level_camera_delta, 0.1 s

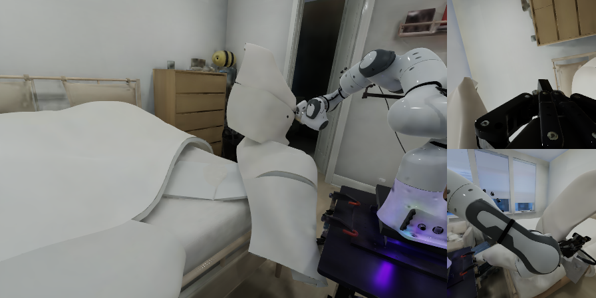R 389 150 1457, -53 -23 81, -34 94 5, 0. Camera 561, 2 32 95, 100 -6 0

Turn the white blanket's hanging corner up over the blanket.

R496498500501500501499
